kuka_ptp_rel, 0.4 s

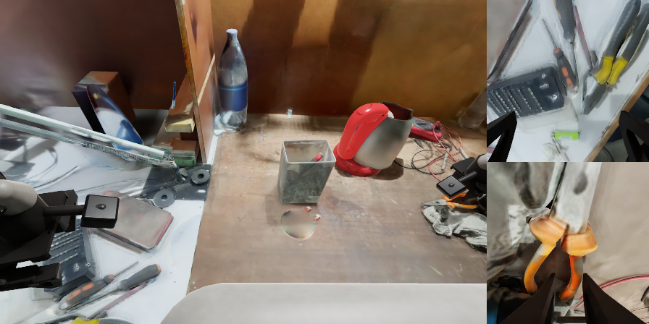R joints -39 63 -43 -58 -37 -30 -53, 461 -540 23, 5 -16 -99, 95 32 0, 24. L joints -106 111 -115 -134 -6 30 -68, 226 349 181, -1 5 -100, -97 -26 0, 89. Torso joints 640. Base. Camera 66 61 557, 70 0 -72, 0 -100 0

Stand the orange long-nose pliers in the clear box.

R: PTP_REL {A1 0.61, A2 -0.99, A3 0.81, A4 1.08, A5 -1.11, A6 -0.10, A7 0.50}
R: GRIP(24.8)
L: GRIP(90.0)
